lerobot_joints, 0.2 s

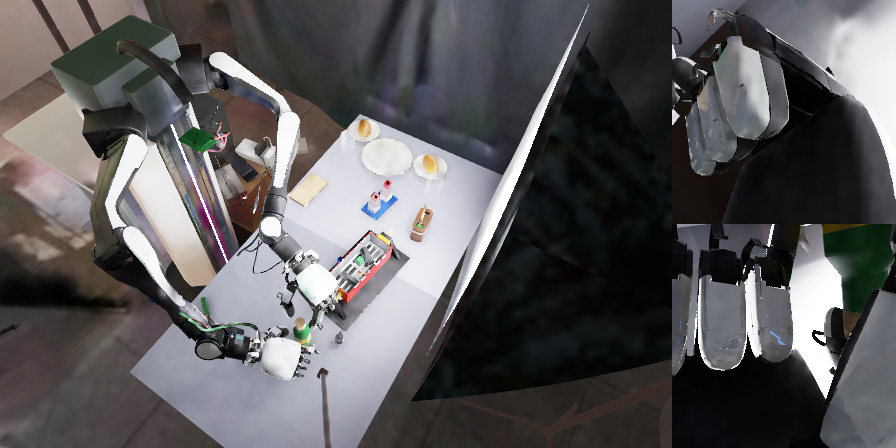R joints -57 -68 99 -8 42 -1, 520 -274 39, 0 86 -51, -100 0 0, 63, tips 31 113 74, 33 25 81, 22 74 4, 40 70 -7, 51 71 -24. L joints 15 -123 104 86 50 -55, 516 -238 116, 0 -86 -50, 100 0 0, 46, tips 34 -104 84, 35 -32 87, 20 -70 21, 33 -71 6, 48 -69 -7. Camera 799 -554 1161, -28 49 -83, 87 50 0
{"right_j1.pos": -57.1, "right_j2.pos": -67.6, "right_j3.pos": 99.1, "right_j4.pos": -7.8, "right_j5.pos": 42.4, "right_j6.pos": -0.8, "right_grip.pos": 64, "right_thumb_x.pos": 30.6, "right_thumb_y.pos": 113.2, "right_thumb_z.pos": 74.2, "right_index_x.pos": 32.9, "right_index_y.pos": 24.7, "right_index_z.pos": 80.6, "right_middle_x.pos": 22.3, "right_middle_y.pos": 74.3, "right_middle_z.pos": 4.5, "right_ring_x.pos": 39.7, "right_ring_y.pos": 70.2, "right_ring_z.pos": -7.0, "right_little_x.pos": 51.3, "right_little_y.pos": 71.3, "right_little_z.pos": -23.7, "left_j1.pos": 14.6, "left_j2.pos": -123.3, "left_j3.pos": 103.6, "left_j4.pos": 85.8, "left_j5.pos": 50.2, "left_j6.pos": -54.8, "left_grip.pos": 46, "left_thumb_x.pos": 33.8, "left_thumb_y.pos": -104.0, "left_thumb_z.pos": 84.2, "left_index_x.pos": 35.4, "left_index_y.pos": -31.9, "left_index_z.pos": 86.5, "left_middle_x.pos": 19.6, "left_middle_y.pos": -69.9, "left_middle_z.pos": 20.8, "left_ring_x.pos": 32.8, "left_ring_y.pos": -70.7, "left_ring_z.pos": 6.2, "left_little_x.pos": 47.8, "left_little_y.pos": -69.3, "left_little_z.pos": -7.2}

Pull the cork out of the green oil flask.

{"right_j1.pos": -57.0, "right_j2.pos": -68.6, "right_j3.pos": 98.8, "right_j4.pos": -6.7, "right_j5.pos": 42.6, "right_j6.pos": -1.6, "right_grip.pos": 71, "right_thumb_x.pos": 30.7, "right_thumb_y.pos": 112.5, "right_thumb_z.pos": 74.2, "right_index_x.pos": 33.0, "right_index_y.pos": 25.5, "right_index_z.pos": 80.5, "right_middle_x.pos": 22.3, "right_middle_y.pos": 74.3, "right_middle_z.pos": 4.5, "right_ring_x.pos": 39.7, "right_ring_y.pos": 70.2, "right_ring_z.pos": -7.0, "right_little_x.pos": 51.3, "right_little_y.pos": 71.3, "right_little_z.pos": -23.7, "left_j1.pos": 15.1, "left_j2.pos": -126.1, "left_j3.pos": 107.1, "left_j4.pos": 86.3, "left_j5.pos": 49.5, "left_j6.pos": -55.2, "left_grip.pos": 52, "left_thumb_x.pos": 34.0, "left_thumb_y.pos": -103.3, "left_thumb_z.pos": 84.1, "left_index_x.pos": 35.5, "left_index_y.pos": -32.7, "left_index_z.pos": 86.3, "left_middle_x.pos": 19.6, "left_middle_y.pos": -69.9, "left_middle_z.pos": 20.8, "left_ring_x.pos": 32.8, "left_ring_y.pos": -70.7, "left_ring_z.pos": 6.2, "left_little_x.pos": 47.8, "left_little_y.pos": -69.3, "left_little_z.pos": -7.2}
